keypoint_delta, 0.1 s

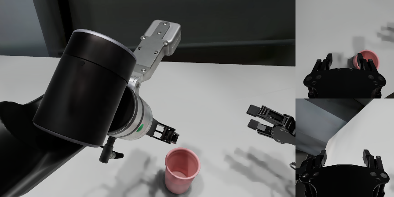R 228 344 302, -75 17 64, 42 87 27, 66. L 29 345 265, 29 82 49, 90 -6 -44, 51. Camera 483, 3 70 71, 100 -5 0

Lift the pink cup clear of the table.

R511502499498490493485497488 L513498503494509482503510481
